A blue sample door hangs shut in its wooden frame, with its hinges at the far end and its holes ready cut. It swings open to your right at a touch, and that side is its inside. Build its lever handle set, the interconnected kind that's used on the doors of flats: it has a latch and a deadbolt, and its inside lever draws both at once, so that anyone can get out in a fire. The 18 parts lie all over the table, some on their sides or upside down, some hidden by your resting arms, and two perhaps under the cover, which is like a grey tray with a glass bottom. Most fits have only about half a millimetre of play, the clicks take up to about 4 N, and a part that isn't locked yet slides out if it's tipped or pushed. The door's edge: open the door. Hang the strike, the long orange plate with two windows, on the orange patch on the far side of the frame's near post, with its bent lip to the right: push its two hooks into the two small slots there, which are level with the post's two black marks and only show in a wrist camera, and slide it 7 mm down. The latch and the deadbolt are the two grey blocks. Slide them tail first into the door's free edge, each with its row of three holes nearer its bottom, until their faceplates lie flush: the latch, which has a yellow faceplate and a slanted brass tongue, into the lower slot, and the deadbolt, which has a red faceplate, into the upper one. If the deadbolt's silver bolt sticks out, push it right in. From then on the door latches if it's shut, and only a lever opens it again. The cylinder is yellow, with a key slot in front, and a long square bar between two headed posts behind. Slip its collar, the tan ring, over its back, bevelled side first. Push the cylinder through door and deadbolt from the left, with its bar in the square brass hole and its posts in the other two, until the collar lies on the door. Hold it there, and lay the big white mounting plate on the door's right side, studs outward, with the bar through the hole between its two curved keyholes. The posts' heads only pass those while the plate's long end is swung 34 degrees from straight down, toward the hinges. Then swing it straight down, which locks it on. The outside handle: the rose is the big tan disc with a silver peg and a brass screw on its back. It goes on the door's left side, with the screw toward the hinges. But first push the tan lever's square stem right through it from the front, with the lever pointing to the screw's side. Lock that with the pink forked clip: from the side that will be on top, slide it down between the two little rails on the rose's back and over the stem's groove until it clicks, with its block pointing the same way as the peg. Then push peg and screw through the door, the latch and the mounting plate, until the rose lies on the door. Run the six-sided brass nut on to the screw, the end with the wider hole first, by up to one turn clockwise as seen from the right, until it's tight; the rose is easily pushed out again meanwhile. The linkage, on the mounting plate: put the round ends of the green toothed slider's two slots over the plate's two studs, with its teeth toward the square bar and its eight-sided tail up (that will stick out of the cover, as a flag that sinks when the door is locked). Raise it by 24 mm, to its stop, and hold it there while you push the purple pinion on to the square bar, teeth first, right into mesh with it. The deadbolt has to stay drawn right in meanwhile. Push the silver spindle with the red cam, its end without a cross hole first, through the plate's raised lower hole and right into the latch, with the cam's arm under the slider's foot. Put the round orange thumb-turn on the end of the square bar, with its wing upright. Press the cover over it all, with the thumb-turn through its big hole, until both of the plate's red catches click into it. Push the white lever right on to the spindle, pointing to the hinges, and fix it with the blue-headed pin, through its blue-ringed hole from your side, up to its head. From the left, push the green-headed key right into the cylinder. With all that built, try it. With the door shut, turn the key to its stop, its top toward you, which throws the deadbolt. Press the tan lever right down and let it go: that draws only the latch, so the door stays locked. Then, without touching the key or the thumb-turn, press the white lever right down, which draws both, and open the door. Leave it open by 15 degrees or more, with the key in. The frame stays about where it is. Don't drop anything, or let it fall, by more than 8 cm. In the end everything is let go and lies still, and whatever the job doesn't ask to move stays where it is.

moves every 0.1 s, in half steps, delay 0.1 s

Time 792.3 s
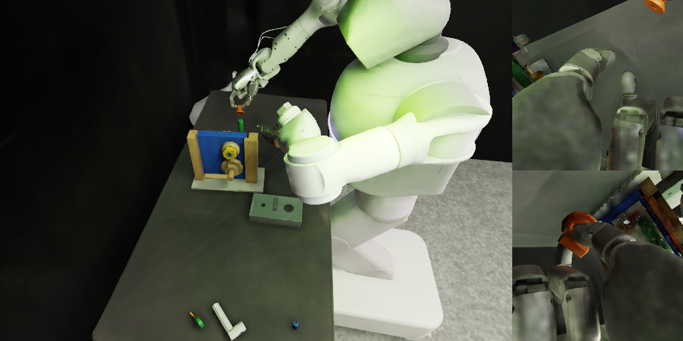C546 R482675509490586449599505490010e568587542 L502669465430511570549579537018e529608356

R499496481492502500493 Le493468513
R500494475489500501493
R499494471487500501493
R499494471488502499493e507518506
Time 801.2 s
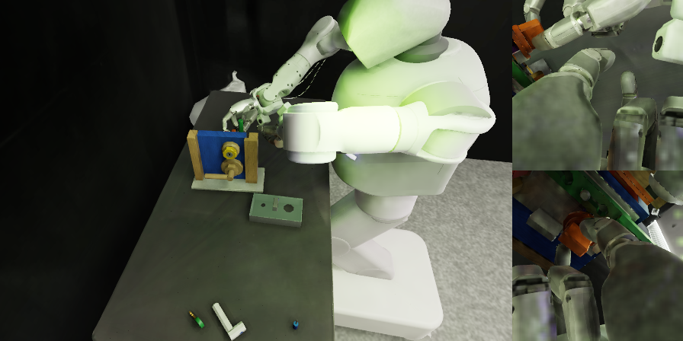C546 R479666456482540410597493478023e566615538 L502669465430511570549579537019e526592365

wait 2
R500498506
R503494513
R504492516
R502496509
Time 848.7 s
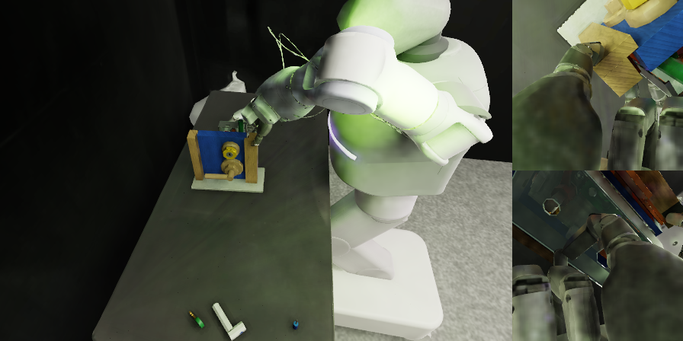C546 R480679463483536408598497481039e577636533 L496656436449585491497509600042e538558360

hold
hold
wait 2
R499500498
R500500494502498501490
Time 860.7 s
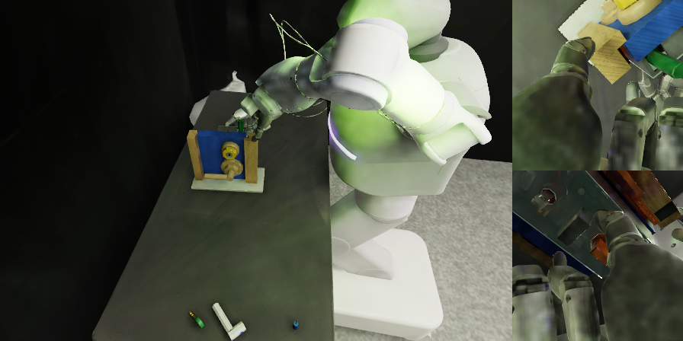C546 R481676462484537408598498482051e579636533 L496648436448585490497510600058e540555358

R502498509e511506499
R502500507
R500498508
R499498510
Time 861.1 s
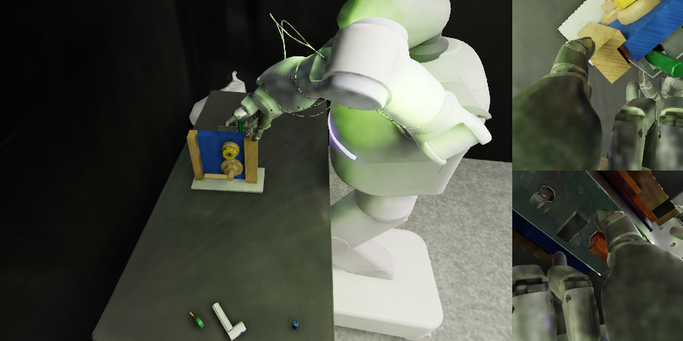C546 R481676463484537408598498482051e580637533 L496648436448585490497510599058e540555358

R502496509
R502496509
R500498508
R498500506
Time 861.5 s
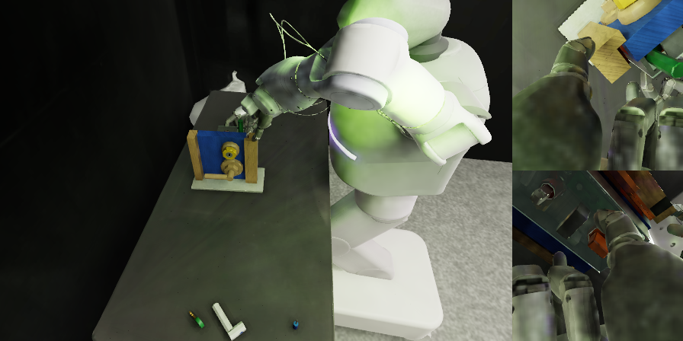C546 R482675464484537408598498482051e581636534 L496648436448585490497510599058e540555358

hold
hold
hold
hold
L498490493502498501477
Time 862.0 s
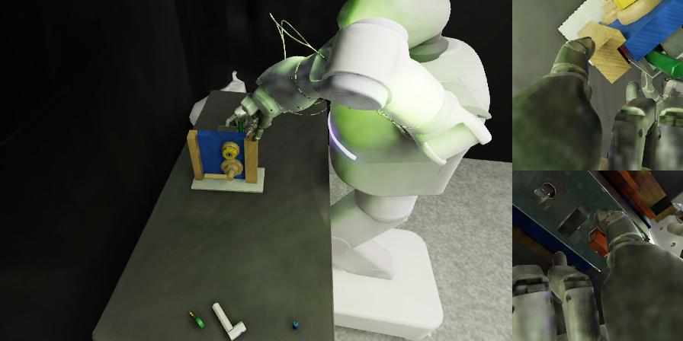C546 R482675465484537408598498482051e581636534 L496648436448585490497510599058e541555358

L498480485502496501477
L496476482500496500490
L495488478501492498500
L492498475503488497500
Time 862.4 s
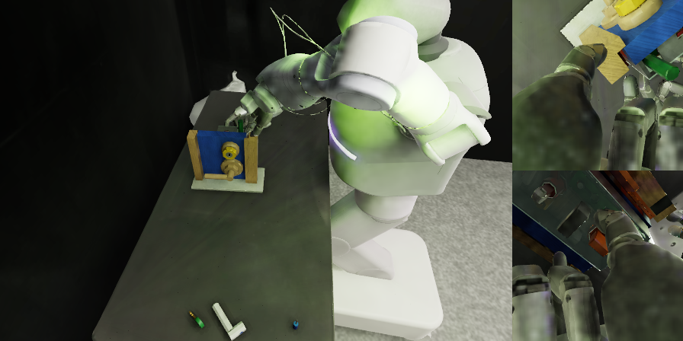C546 R482675465484537408598498482051e581636534 L495645433449585489494509599035e542553355

L491502473505486497500
L493502473504484499500
L496500484502490501500
L496500484501492498500
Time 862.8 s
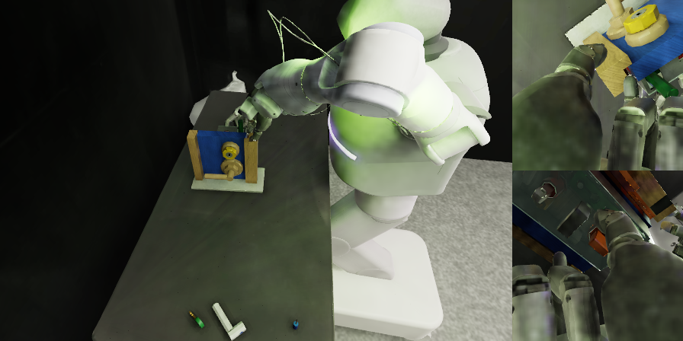C546 R482675465484537408598498482051e581636534 L494645428451586487485507599035e543554351

L494502476502488499500
L493502471502486499500
L493502473503484497500
L492502475503486497500
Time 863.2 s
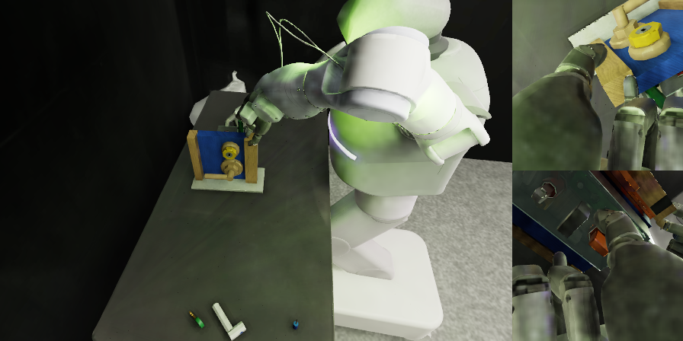C546 R482675465484537408598498482051e581636534 L493645424454587484477506597035e544554349

L492502475502488499500
L493502473504486499500
L493504473504484499500
L493504473502484499500
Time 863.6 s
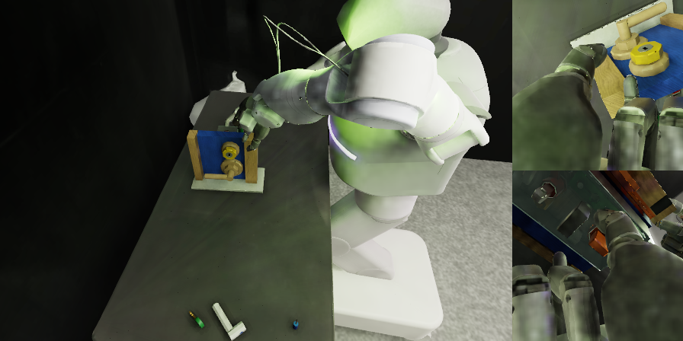C546 R482675465484537408598498482051e581636534 L491646419457588481468504595035e545555345

L494504476502486499500
L494504476502488499500
L495506474502486499500
L493506473502486499500
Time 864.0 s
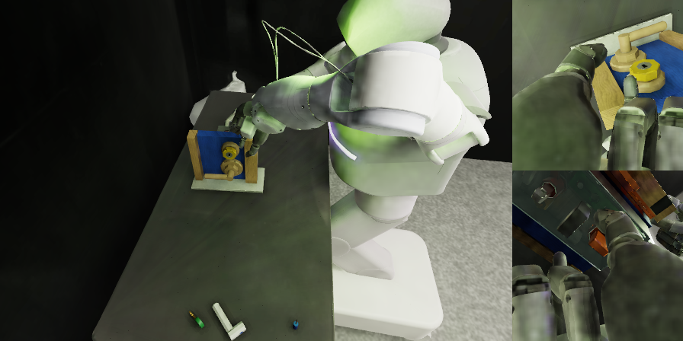C546 R482675465484537408598498482051e581636534 L490647413461589478457503590035e547556341

L493506473502486499500
L495506474502486501500
L495508474502486501500
L495508474502486499500
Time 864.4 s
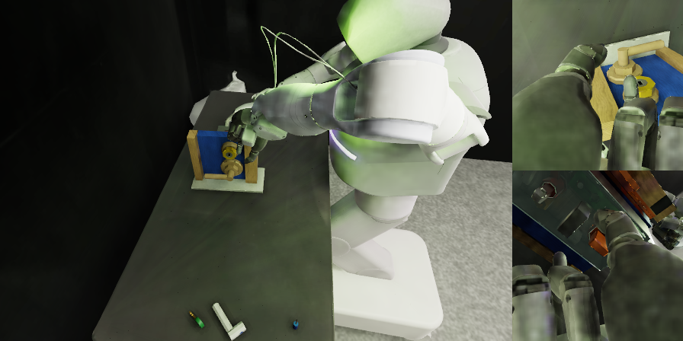C546 R482675465484537408598498482051e581636534 L488649407463590476448502585035e548557338

L495508474502484499500
L495508474502484499500
L495510474502486499500
L495510474502486501500
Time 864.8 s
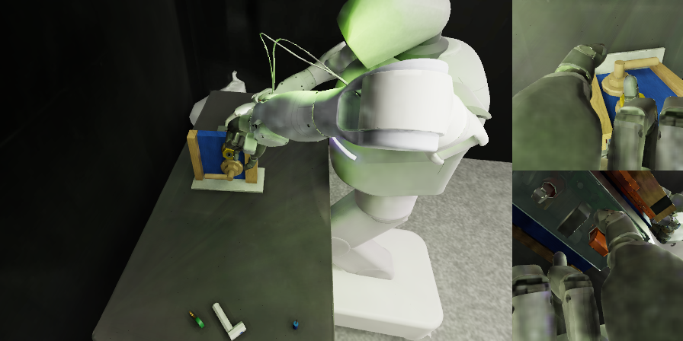C546 R482675465484537408598498482051e581636534 L487650402467591473438501579035e549558335

L495510474500486500500
L495510474501486498500
L495510474502486499500
L495510474502486501500
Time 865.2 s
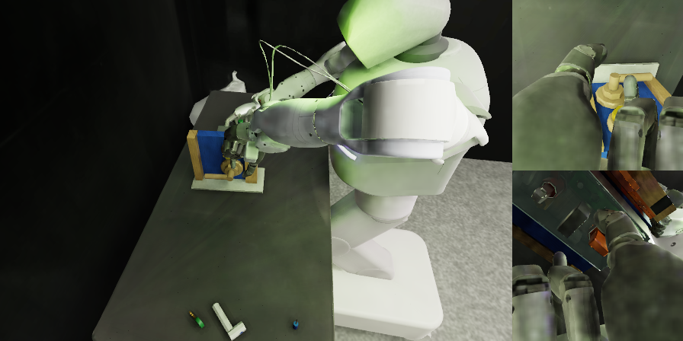C546 R482675465484537408598498482051e581636534 L486652396471591471431501572035e549560333

L496506484502492501500
L498508485502492499500
L495510478502488499500
L495512474500484500500
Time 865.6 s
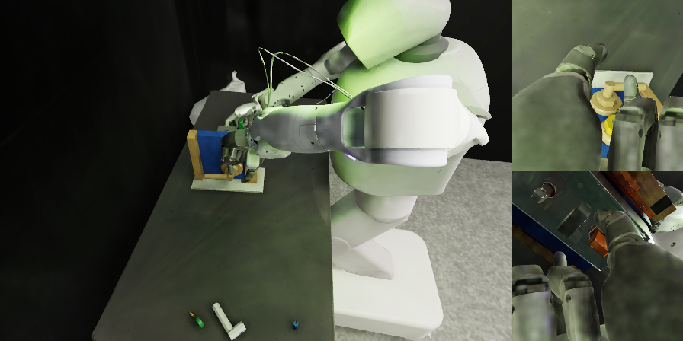C546 R482675465484537408598498482052e581636534 L485654392473592470425500566035e550561331

L495512474500484500500
L494510476502486499500
L496506484502492501500
L496508482500492500500
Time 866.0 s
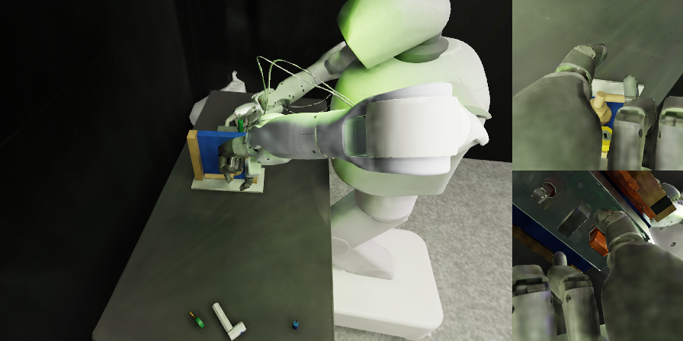C546 R482675465484537408598498482052e581636534 L484656387477592468419500558035e550563329

L495510478500488500500
L495512474502486501500
L495512474502486501500
L495512474502486499500
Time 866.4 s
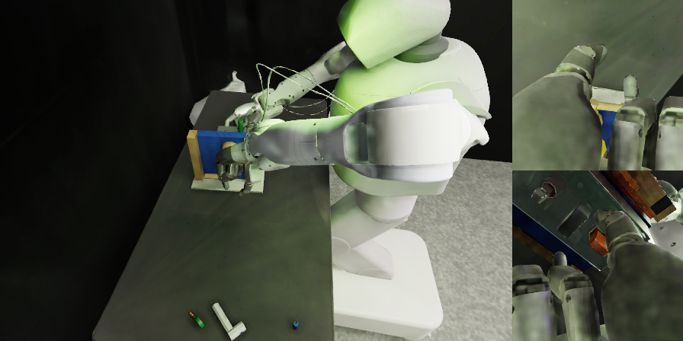C546 R482675465484537408598498482052e581636534 L483658382480592467414499551035e551564328

L498508483501490498500
L498508483500490500500
L495510478502488501500
L495514474502486501500
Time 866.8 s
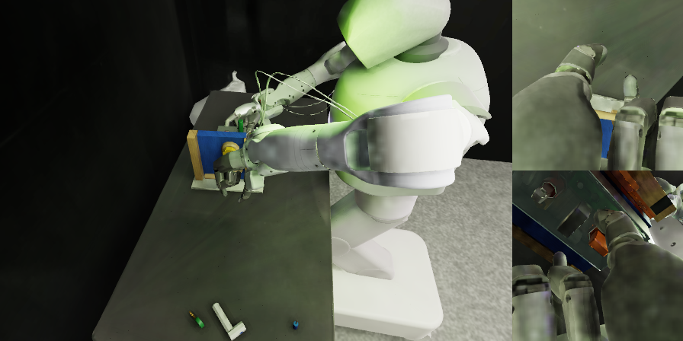C546 R482675465484537408598498482052e581636534 L482660378483593466410499544035e551566327

L494512476500486500500
L496512476500486500500
L496508482502490501500
L496510482502490501500
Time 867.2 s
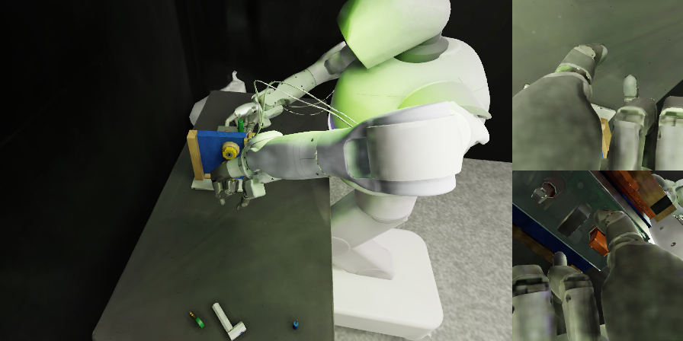C546 R482675465484537408598498482052e581636534 L481662373486593465406499535035e551567325

L495512478502488501500
L496514474500488500500
L495512474500486500500
L494512476502486499500
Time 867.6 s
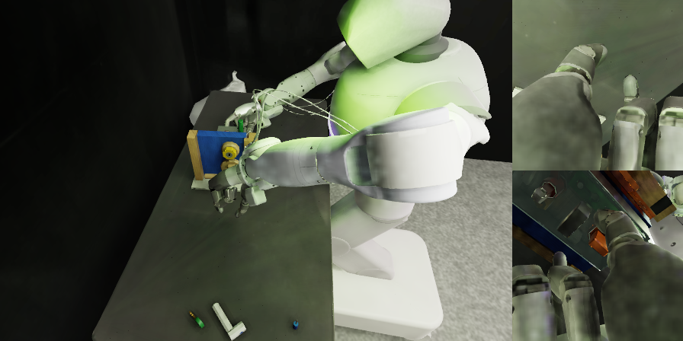C546 R482675465484537408598498482052e581636534 L480665369489593465404499527035e551569324

L496510482502490501500
L498510483502490501500
L497512479502488501500
L494514476500486500500
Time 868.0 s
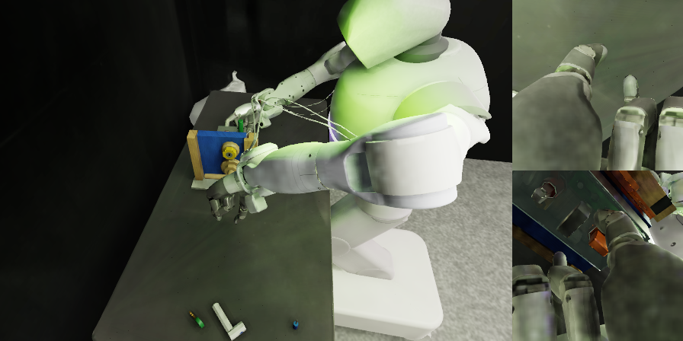C546 R482675465484537408598498482052e581636534 L479667364492594465402499518035e552571323

L496514476500486500500
L496514476502488501500
L497510481502490501500
L497512481500490500500e497498505
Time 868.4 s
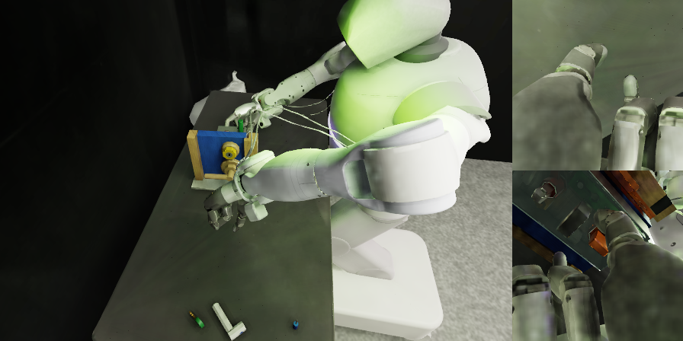C546 R482675465484537408598498482052e581636534 L478670359496594466400499509035e551573322

L495514478502488501500e494498507
L495514478501488502500
L496514476499486502500
L496514474500486500500
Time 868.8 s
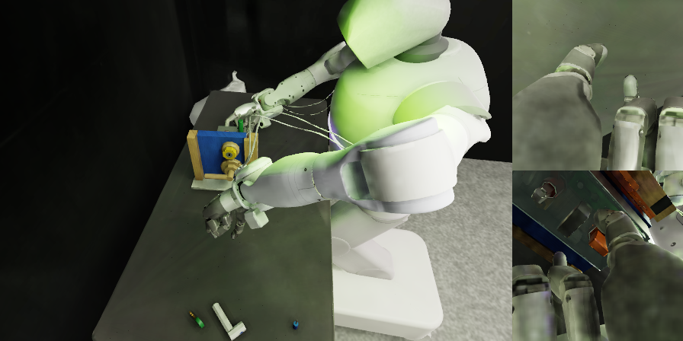C546 R482675465484537408598498482052e581636534 L477672355498594466400498500035e551573323

L497512481502490501500
L496512482502490501500
L495514478502488501500e491498510
L496516476502486501500e491496512
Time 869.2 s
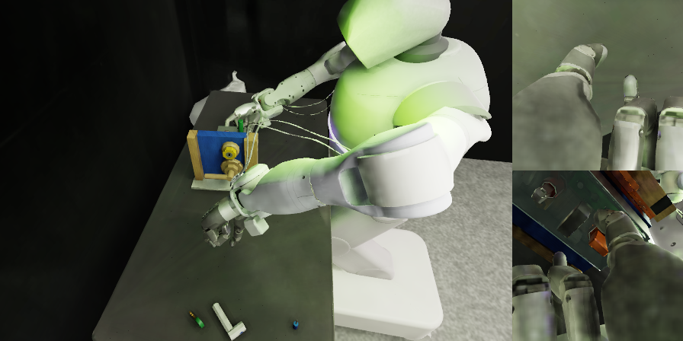C546 R482675465484537408598498482052e581636534 L477675350501594467400498492035e550575323

L495514478499488502500
L496516476499488502500
L497512481502490501500
L496512482502490501500
